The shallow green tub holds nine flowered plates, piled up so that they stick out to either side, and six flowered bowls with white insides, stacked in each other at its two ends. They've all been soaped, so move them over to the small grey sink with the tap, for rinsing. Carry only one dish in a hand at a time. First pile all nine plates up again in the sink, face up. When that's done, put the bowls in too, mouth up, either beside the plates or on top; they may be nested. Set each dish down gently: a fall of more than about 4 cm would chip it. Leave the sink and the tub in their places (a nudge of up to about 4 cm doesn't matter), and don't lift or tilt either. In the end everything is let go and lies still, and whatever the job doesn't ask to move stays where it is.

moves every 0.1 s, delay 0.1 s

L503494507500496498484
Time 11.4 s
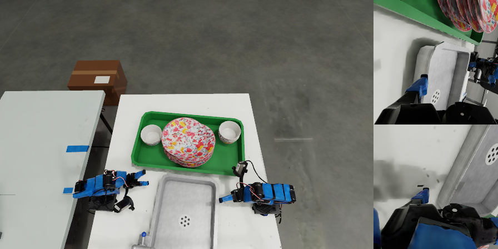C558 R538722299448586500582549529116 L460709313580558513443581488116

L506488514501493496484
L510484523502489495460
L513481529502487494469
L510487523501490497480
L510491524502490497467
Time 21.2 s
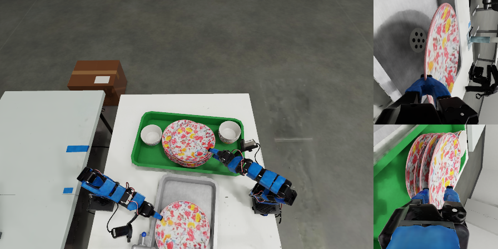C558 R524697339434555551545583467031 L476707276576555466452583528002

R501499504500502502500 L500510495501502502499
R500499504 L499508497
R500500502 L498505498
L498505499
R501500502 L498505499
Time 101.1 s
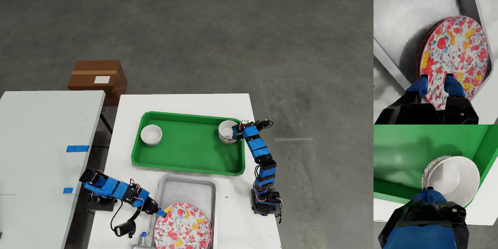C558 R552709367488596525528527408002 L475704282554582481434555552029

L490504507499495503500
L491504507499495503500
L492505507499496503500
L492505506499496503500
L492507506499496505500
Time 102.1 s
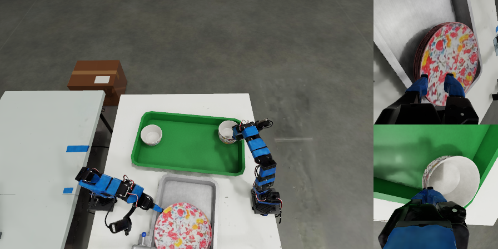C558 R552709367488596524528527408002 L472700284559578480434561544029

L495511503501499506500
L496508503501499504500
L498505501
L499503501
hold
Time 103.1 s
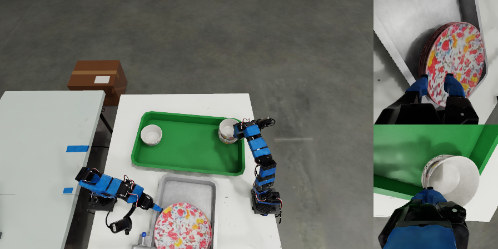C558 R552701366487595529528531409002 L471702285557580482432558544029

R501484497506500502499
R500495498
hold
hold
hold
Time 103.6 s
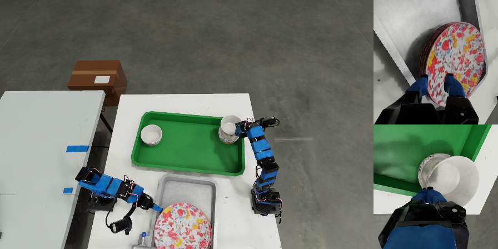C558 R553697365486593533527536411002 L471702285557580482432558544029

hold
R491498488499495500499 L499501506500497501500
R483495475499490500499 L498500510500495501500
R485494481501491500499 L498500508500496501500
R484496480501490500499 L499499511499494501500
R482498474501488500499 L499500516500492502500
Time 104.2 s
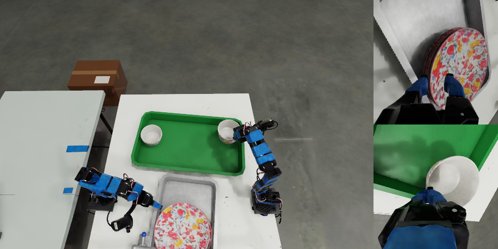C558 R549696358483594531535535413002 L470703288555582485428556540029

R481497474501487501499 L499499516500492501500
R482498473501487500499 L499499518499490501500
R481500469500485500499 L499500522499488501500
R484500475501487500499 L499500518499490501500
R485500475501486500499 L499500519499489502500
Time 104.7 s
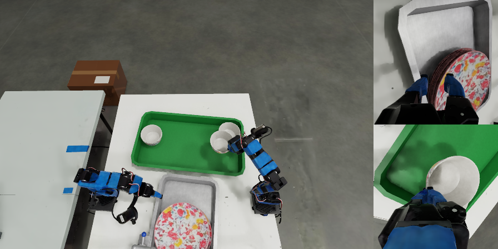C558 R540696343478594524556533424002 L469703299554584495419553525029

R484501470500484500499 L498501523499487502500
R487502477500487500499 L499499517499490501500
R488502476501486500499 L499499518499489502500
R487503470500483500499 L498500523499486502500
R490502479500488500499 L499500516499491501500
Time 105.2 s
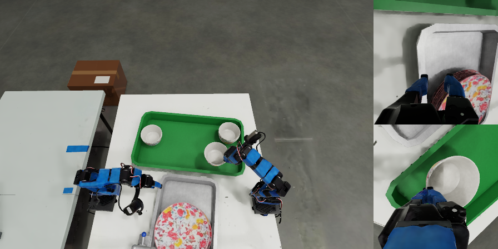C558 R535697330473595517573531440002 L468704309549587504413549507029

R491502480500488500499 L499499516499490501500
R489503472500483500499 L499499522499487502500
R487504466500479500499 L498499528499484502500
R488504467500480500499 L497500528498484502500
R488504468500480500499 L496500527498484502500
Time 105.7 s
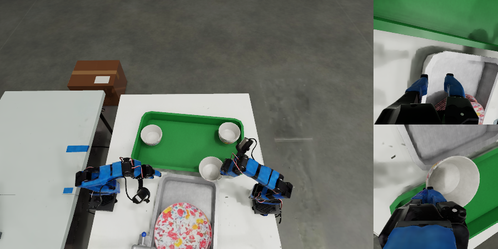C558 R530699316471595509587530461002 L466705320543589513412545485029

R487504467500479499499 L495500527498484502500
R488505472500483499499 L494500528498484502500
R489507478500486499499 L494500528498484502500
R491510485500490499499 L493500528498483502500
R493513489500493498499 L493500528498483501500
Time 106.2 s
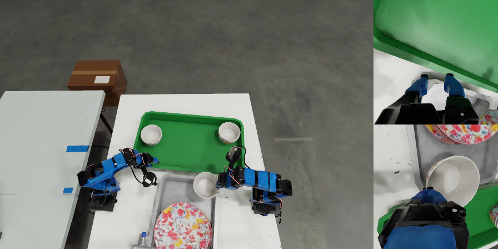C558 R525701305468595502594532485002 L462706334534592520418539459029

R496523493500496499499 L491501529498484502500
R498531497 L490501529498484502500
R502533498 L490502529497484501500
R501531499 L489502529497483501500
R501522499 L488503530497484501500
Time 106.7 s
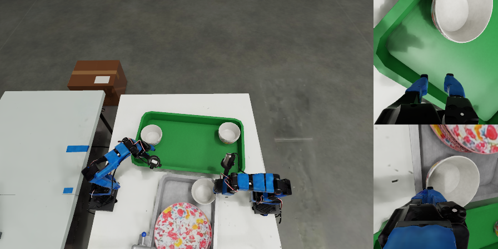C558 R523714303468595501594532488002 L456707348524594524432533435029

R502516498 L487504531498484501500
R503509498500500498517 L487505530498485501500
R504505498500500498517 L487506528498487501500
R504488498500499502522 L490505522498490501500
R506473498501499505512 L493504517499492500500
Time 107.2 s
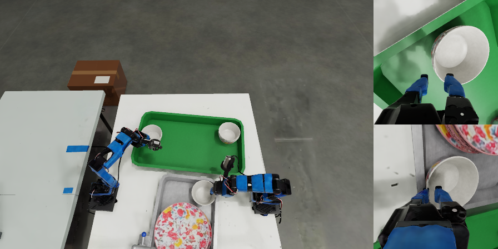C558 R525716303469595501594531488020 L449710361515596523448528419029

R510479510500507503506 L497501510500496500500
R513490522500514500500 L499500504
R513496529500519498500 L501499501
R512496530499520499500 L501499502
R511496530499519498500 L501499502
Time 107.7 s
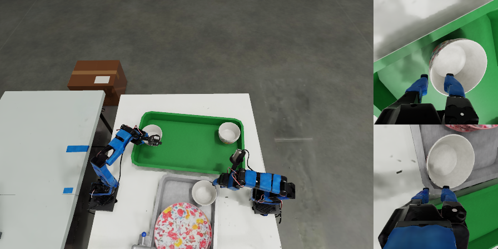C558 R530709312467594508589534469026 L448711363514596523451527417029

R510497530499519498500
R510498531499519498500 L501499501
R511499531498519497500
R513500532498519497500
R514501533497519497500
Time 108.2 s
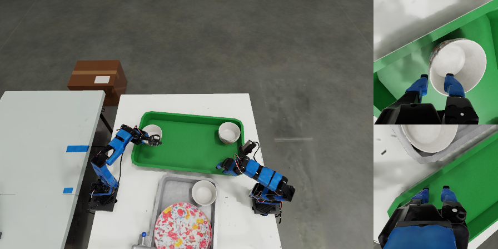C558 R534706326469593518575535445026 L448711363514596523451527417029

R515501534497519497500
R516502534497519497500
R511503520497512498500
R512504520497511498500
R515504528497514498500
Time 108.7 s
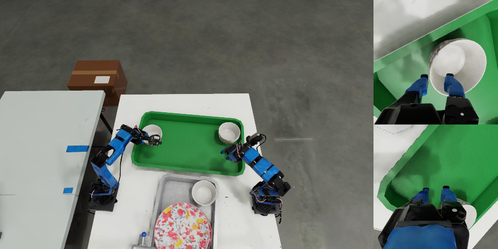C558 R540705342477594525557534425026 L448711363514596523451527417029

R514505523497512498500
R515507522496512498500
R516507525496512498500
R517508524497512498500
R510507513497507499500
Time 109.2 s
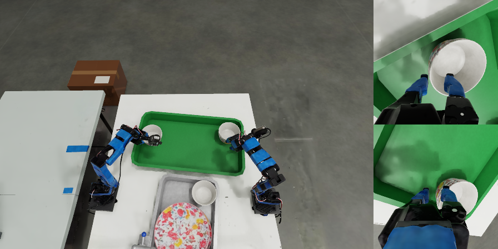C558 R547706355483595527540532414026 L448711363514596523451527417029

R508506511497505499500
R509507512497505499500
R510508511497506499500
R509508508497505499500
R507507507497504499500
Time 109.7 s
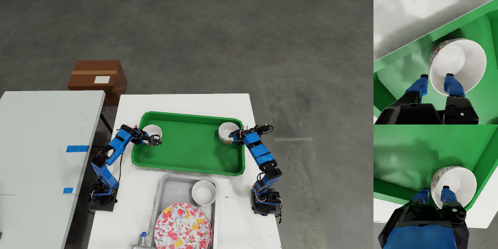C558 R550707360485595528533531411026 L448711363514596523451527417029

R506506506497503499500
R506506505497503499500
R506506505498503499500
R505506505497503499500
R505506504497502499500
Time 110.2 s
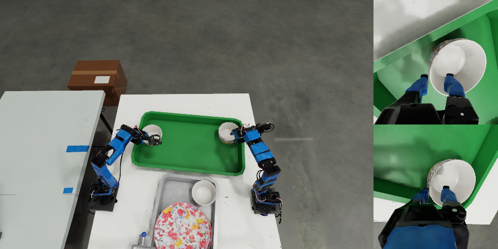C558 R552707364487595528529531410026 L448711363514596523451527417029

R504506501
R502505500
R502504500
R502505499
R502505499
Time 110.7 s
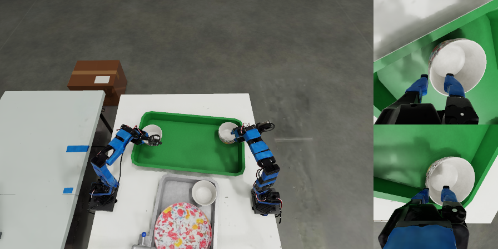C558 R553708364487595527529530409026 L448711363514596523451527417029

R501503499
R501502499
hold
hold
R499510499 L500508501
R500517499 L500515501
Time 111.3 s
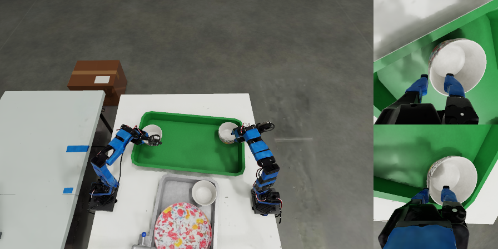C558 R553709364488596527528529409026 L448711364515596525451529417029

R499512499 L499514498
R499507501501500500488 L499511498498500501485
R498505503502500501488 L500509500499500501485
R498504503501500500478 L500507501499500501475
R498502503500500500484 L500505501498500501483
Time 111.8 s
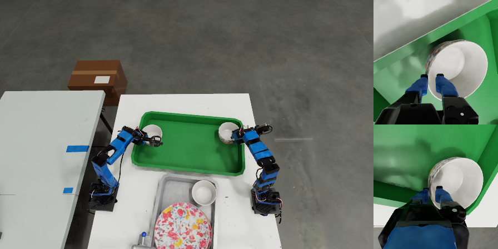C558 R553714365488596527528529409007 L449715365515596525452529418007

R498500502500499500494 L500503500499500501493
L500504499
R499498501 L500500500
R498494502 L501495501
R498489503 L501491503
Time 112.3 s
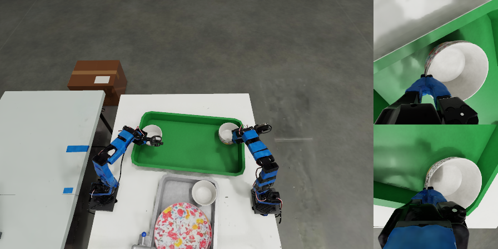C558 R553714365488596525528527408002 L449715365514596523451527417002

R497485504 L502487504
R497489504 L502491503
R498495503 L501495502
R498497502 L501498501
R498496501 L501498501
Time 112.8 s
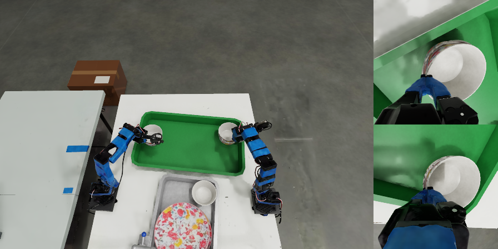C558 R552712366489597523529525408002 L449713366514597522451526417002

R499496502 L501498501
R498496502 L501497501
R498497501 L500498501
R499497501
R499498501
R499498501
R500498500
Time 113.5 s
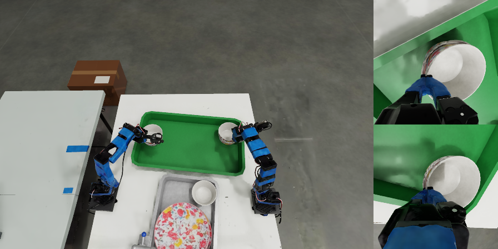C558 R552712366489597523529526408002 L449712366514596523451527417002

hold
hold
hold
hold
R500488500 L500487500
R500475500 L500475500
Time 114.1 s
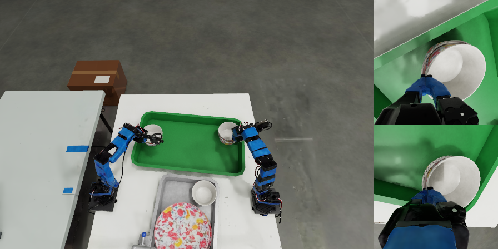C558 R552710366489596524529526408002 L449712366514597522451526417002

R500472499505500502499 L501470501503500498499
R501475497509500503499 L500472500503500498499
R501484497506500502499 L500485500
R500494500 L501496501
L500503500
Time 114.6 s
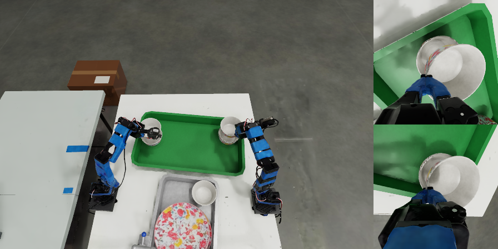C558 R553699365486594531528534410002 L449700366516595526452530418002

hold
L500502499
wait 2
R494499491500496500499 L507500490499504500499
R489496483500493500499 L513500481499508500499
R483492475500490500499 L518498472500512500499
R480493472501488500499 L520497470501513499499
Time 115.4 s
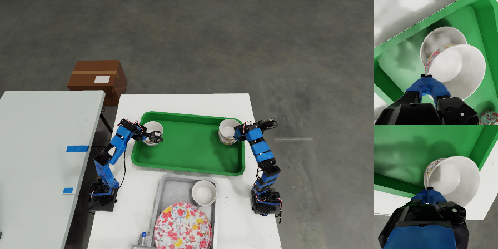C558 R550699359485594529534533412002 L453700360517596523444528422002

R481494471500488501499 L520497471501513499499
R482495471501487501499 L518498470500513499499
R482496470501486500499 L518499468500514499499
R483497472500487500499 L516499470500514499499
R485498472500487500499 L515499469501514499499
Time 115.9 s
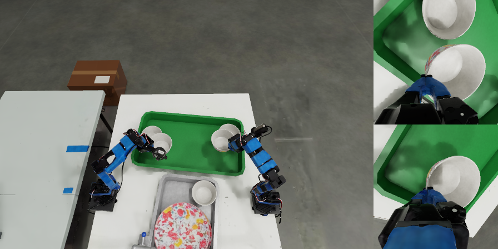C558 R541697345478594525553533422002 L463700345522596518428528437002

R486499470500487500499 L514500467500515499499
R487500473500487500499 L512500469500513499499
R489500473500487500499 L511500469500513499499
R490501471499486500499 L511500466500515499499
R491500474500487500499 L509501470500513499499
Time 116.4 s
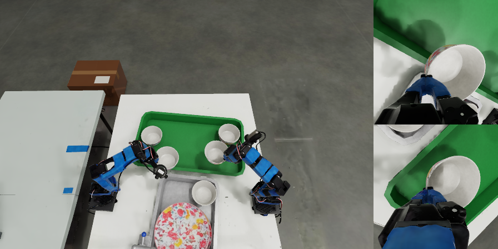C558 R535697332473594519569533436002 L469700329526596511415529457002

R491500475500487500499 L508500470500513499499
R491501473499486500499 L508500467500515499499
R493501475499487499499 L507500469500514499499
R493502473499486499499 L506502472500512500499
R492502468499483499499 L506503473500511499499
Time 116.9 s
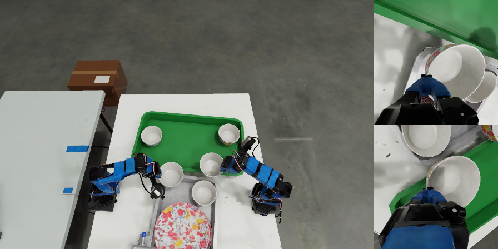C558 R531697320470595512582532453002 L473700314529596505407530477002

R490502465500480499499 L505508478500509500499
R489502466500480499499 L504511484500507501499
R490504471499484499499 L501517492500503502499
R491505476499487499499 L500521497
R492509484500491499499 L498524500
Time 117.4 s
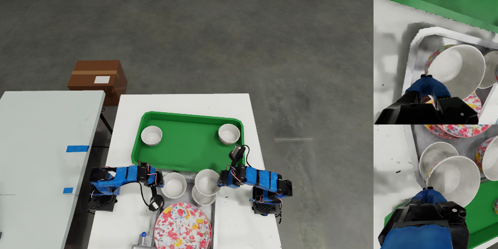C558 R526698306467594503592533478002 L476706308530595502406530486002

R495512488500493498499 L498525499
R498516494500497499499 L498523499
R499520497 L498519500
R501524499 L498515499
R501525499 L497513499
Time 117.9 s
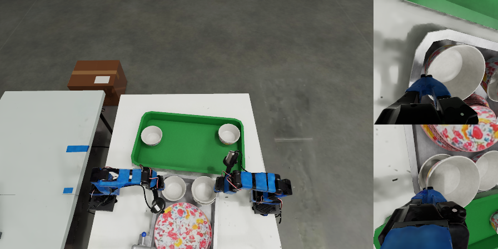C558 R524707303469595501594531484002 L475716308530595502406530486002

R501522498 L496509499500500500517
R501517499 L496505499500500500517
R501514499 L493489500500500498521
R502513498 L492473499500500496511
R503509498500500498517 L491482512500495498506
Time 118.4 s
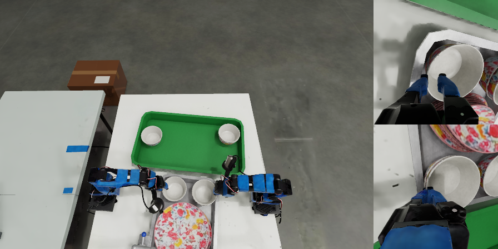C558 R524716303467595501593532484002 L473712308534594502407533486024

R504505498500500498517 L491495525500489500500
R505490499500500501522 L490501535500484502500
R505477498500499504511 L488503537500483503500
R505480498500500504506 L489504528500488503500
R507489509500506502500 L488504527500488503500
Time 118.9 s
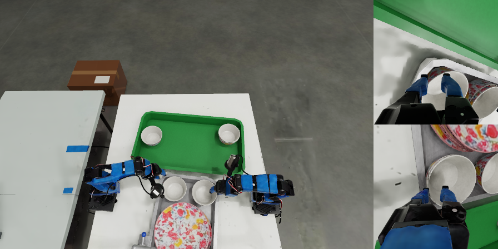C558 R526710303464593501592536484025 L471710322535593510414536465025

R513496521500513499500 L486504532499485504500
R513498521500513498500 L487504528499487504500
R511499521499514497500 L487504527499488503500
R510499524499516498500 L486503531499486503500
R509500522499514497500 L487503528499488503500
